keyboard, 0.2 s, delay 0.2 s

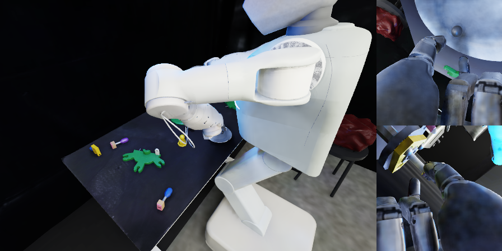R -1 428 916, -37 50 -78, 90 1 -43, 18, tips -45 -81 199, -42 -105 198, -26 -75 100, -5 -78 93, 13 -85 83. L 173 578 724, 46 86 21, -40 -1 92, 34, tips -45 75 197, -44 116 197, -25 77 99, -4 79 94, 15 84 84. Camera 622, 0 62 79, 100 0 0

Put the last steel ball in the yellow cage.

R> z2 L> d1 f2 s1 z3
